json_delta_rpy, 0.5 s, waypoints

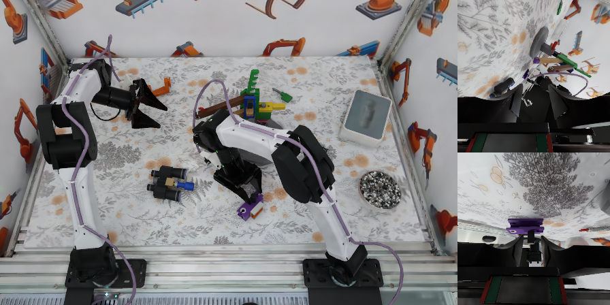R 205 -76 49, -24 -29 -93, 73 -69 3, 41. L 420 191 126, 7 -88 -48, 37 -43 83, 59. Camera -177 -3 948, 50 -1 -87, 0 -100 1

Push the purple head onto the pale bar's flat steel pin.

{"right": {"position": {"x": -1.0, "y": 1.4, "z": -0.3}, "rotation": {"roll": 0.8, "pitch": 1.1, "yaw": 0.0}}, "left": {"position": {"x": 0.0, "y": 0.0, "z": 0.1}, "rotation": {"roll": 0.0, "pitch": 0.1, "yaw": 0.0}, "grip": 0.65}}
